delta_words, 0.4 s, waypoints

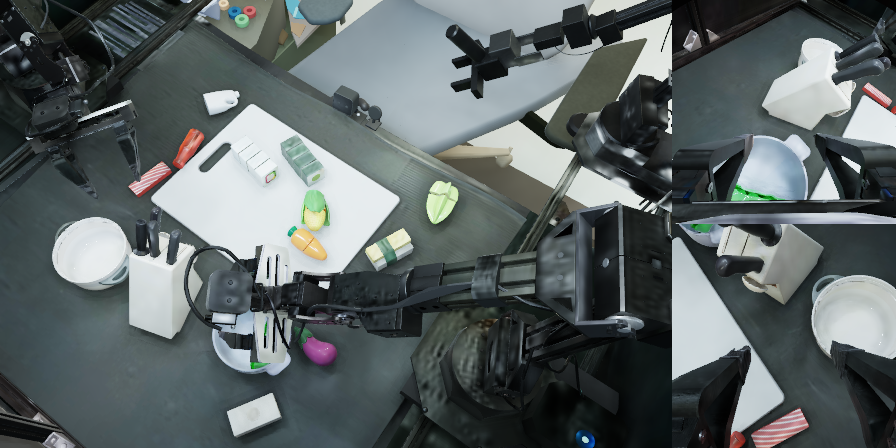R -338 707 426, 32 69 -64, -93 12 -33, 61. L -152 728 234, -76 63 16, 2 -22 98, 61. Camera 846, 0 89 45, 100 0 0

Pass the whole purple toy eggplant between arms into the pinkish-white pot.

R right 33 up 15 away 21 tipnear 7 ccw 21 tipleft 19 L right 32 up 4 near 12 tipaway 18 ccw 17 tipright 8
